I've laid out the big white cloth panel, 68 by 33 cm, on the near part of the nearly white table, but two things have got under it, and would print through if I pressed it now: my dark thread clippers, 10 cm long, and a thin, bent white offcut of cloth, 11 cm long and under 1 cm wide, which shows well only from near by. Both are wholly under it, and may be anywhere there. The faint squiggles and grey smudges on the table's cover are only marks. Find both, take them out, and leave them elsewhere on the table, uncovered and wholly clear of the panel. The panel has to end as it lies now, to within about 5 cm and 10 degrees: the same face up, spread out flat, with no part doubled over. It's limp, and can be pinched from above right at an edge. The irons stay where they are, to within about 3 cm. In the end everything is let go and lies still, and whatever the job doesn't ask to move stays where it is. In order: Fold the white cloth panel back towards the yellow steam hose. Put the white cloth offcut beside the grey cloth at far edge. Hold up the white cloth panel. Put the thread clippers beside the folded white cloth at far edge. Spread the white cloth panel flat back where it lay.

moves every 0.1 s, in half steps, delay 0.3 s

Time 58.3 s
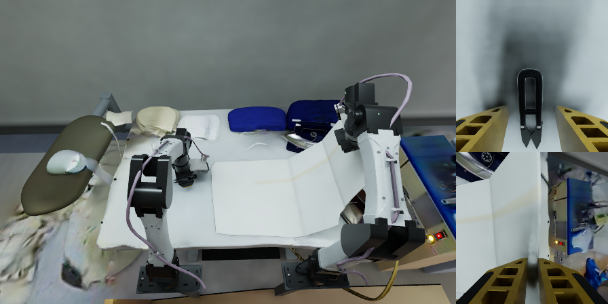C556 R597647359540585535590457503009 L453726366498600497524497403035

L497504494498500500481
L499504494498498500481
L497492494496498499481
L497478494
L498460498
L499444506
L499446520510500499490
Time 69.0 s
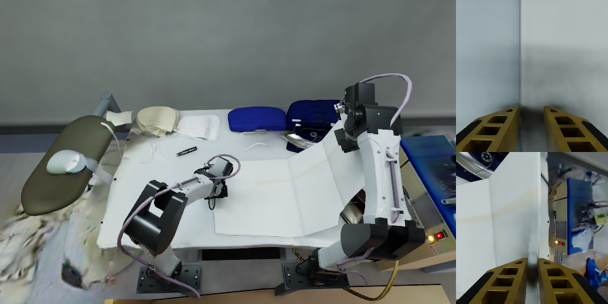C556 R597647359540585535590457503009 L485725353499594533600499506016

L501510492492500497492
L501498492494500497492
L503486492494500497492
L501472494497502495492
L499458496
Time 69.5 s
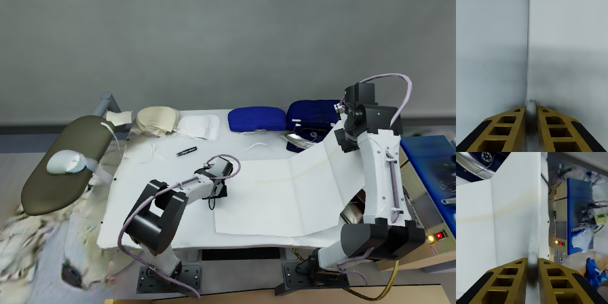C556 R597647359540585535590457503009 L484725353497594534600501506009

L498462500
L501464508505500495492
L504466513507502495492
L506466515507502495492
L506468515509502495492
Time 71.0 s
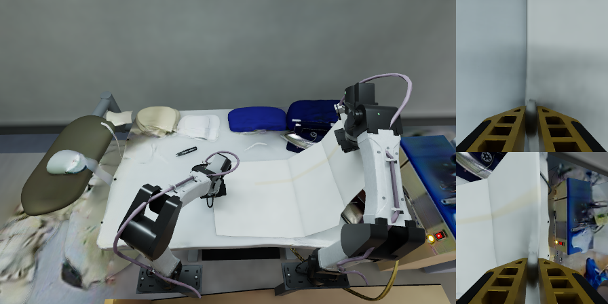C556 R597647359540585535590457503009 L484721351500596530600499506008

hold
hold
hold
R492518501499500504492 L482498501
R486536502499500506492 L464496499
R473574502498500514492 L428494494
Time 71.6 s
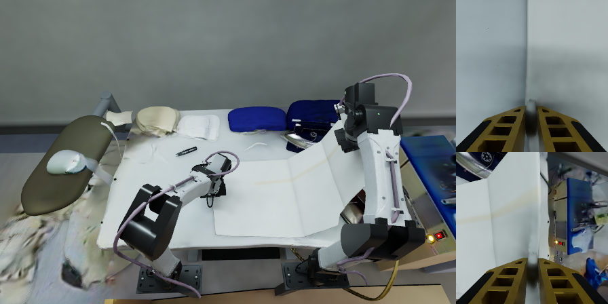C556 R597647359540585535590457503009 L484720351499595530600499506008

R460596498499498520492 L401498484496498501492
R446614494500496528492 L378506477494498503492
R439622491500494530492 L372508476492498503492
R439630491498494532492 L368510473492498503492
R439636491495494534492 L370510474494500503492
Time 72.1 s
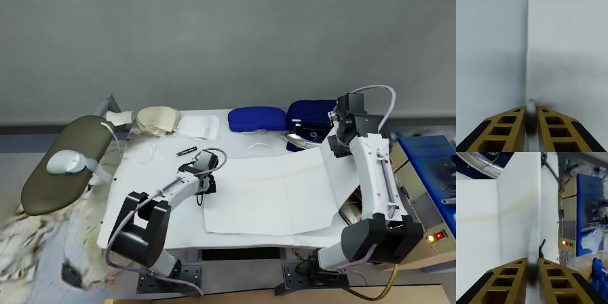C556 R594663361535588533593463502009 L470716353498594533600499507008

R443638490495494536492 L371514472494500501492
R445640488495492536492 L372518474494500501492
R451644487493492535492 L376524477494500499492
R450658483488492541492 L384528478494502497492
R462644485487492538492 L405540483493504495492
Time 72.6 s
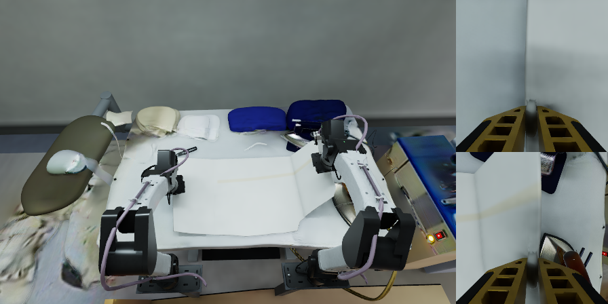C556 R587687362521591535597476503009 L443715352494594533600503509008

R476624483489494533492 L423546489493504493492
R482586485492494525492 L454540498497504494492
R486558486493492519492 L474532500499504494492
R493542489496492518492 L488534500500500488492
R497538492497494520492 L490540497499498480492
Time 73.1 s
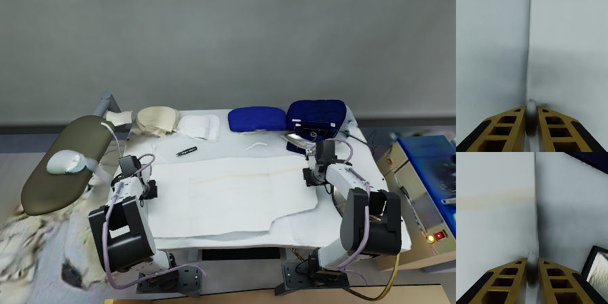C556 R582714362503594533600495505008 L419719349491595531599506511008

R497530490496494516528 L497534495497496481528
R497520490497496510528 L499522496498496488528
R497512494499496506519 L500512502499496492519
R491510493499494506500 L504514499499498492500
R491512491497494506500 L504514499499498492500
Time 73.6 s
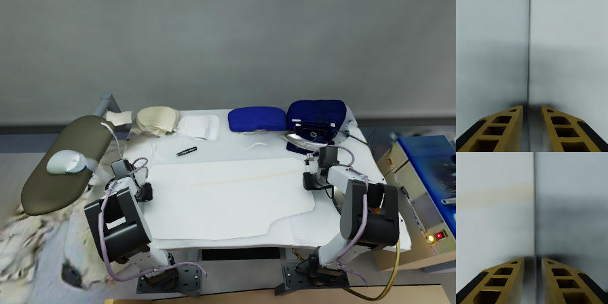C556 R583720361494595532600505506035 L416724349496595531600501509034

R491512491497494506500 L506516497497498492500
R493508495 L506514497497498492500
R495506495 L506508499499498494500
R495506495 L504504499
R496504497 L504504499
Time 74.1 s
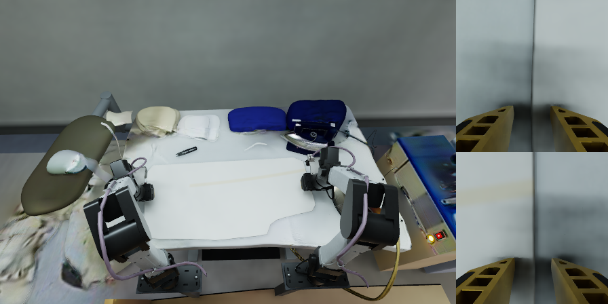C556 R582721361492595532600506507035 L416725349497595530600500509035

R497504495 L502504498
R496504497 L502502498
R498504498
R498502498
hold
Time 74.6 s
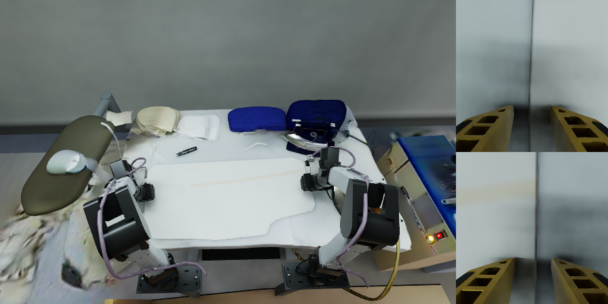C556 R582721361491594532599507508035 L416725349499595531599498510035

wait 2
R500482498 L502484498
R500464498 L502464498
R500420498 L501422496
R504378503506502497500 L496380501507500505500
R509342519517502494500 L489352507515500508500
R513324534527502492500 L486350502517502508500
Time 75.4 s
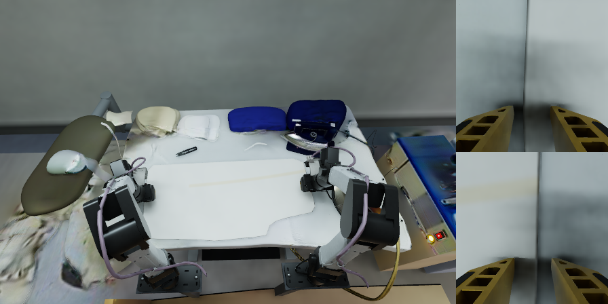C556 R581721356488597523599510508035 L418723346502597524599495511035

R512354530527502494500 L488384498513502508500
R511386524523502493500 L492414499511502508500
R509422521517502494500 L494450501507504507500
R509440521517502494500 L496470499505504505500
R509450521517502494500 L494478499505502505500
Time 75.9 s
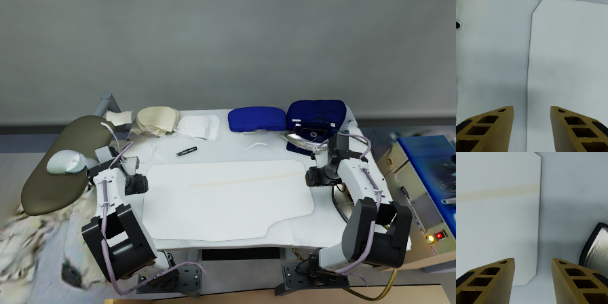C556 R580701354489596524599510508035 L417701345501596528599496512035

R509452521517502494500 L496480499505502505500
R509452521517502494500 L496480501505502505500
R509452521517502494500 L496480501505502505500
R508458517515502496500 L496482501505502505500
R507474509508502497500 L496486499503502505500
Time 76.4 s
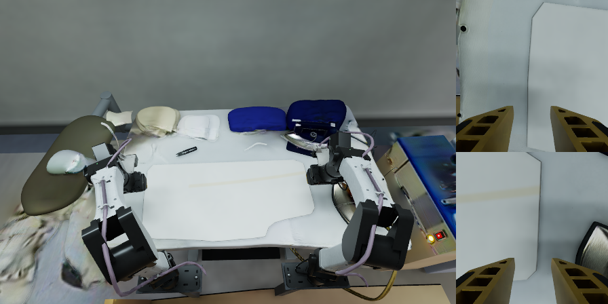C556 R580698355489596524599510508035 L417698345501596528599496511035

R506490503 L498494500
R506498501
R504500501
hold
hold
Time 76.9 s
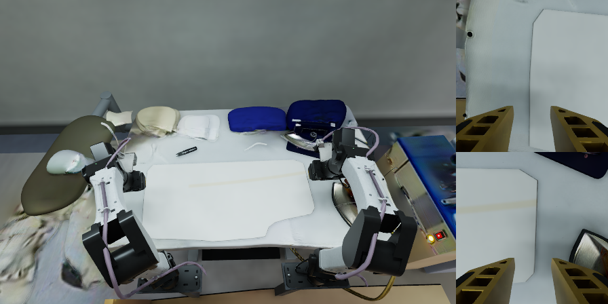C556 R581692357490595531599508508035 L416696346499595531599497510035

hold
hold
hold
hold
hold
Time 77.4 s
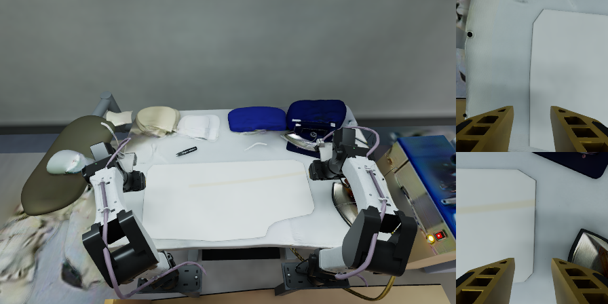C556 R581692357491595531599507508035 L416696346499595531599497510035

hold
hold
hold
hold
hold
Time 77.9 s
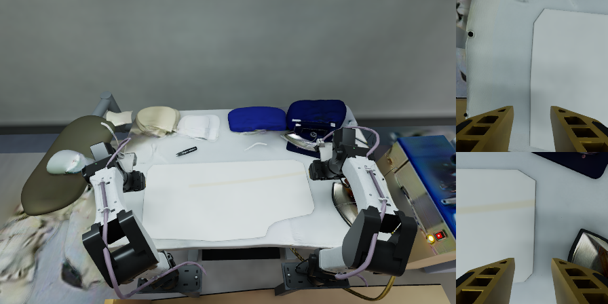C556 R582692357491595531599507508035 L416696346499595530599498510035

hold
hold
hold
hold
hold
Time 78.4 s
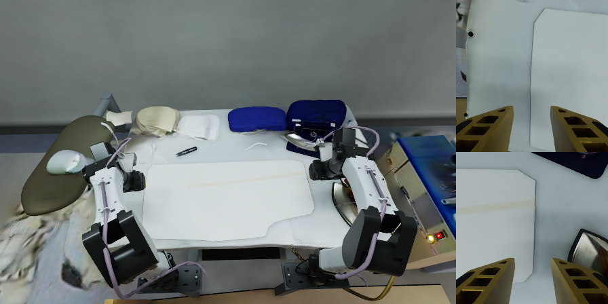C556 R582692357491595531599507508035 L416696345499595530599498510035

done
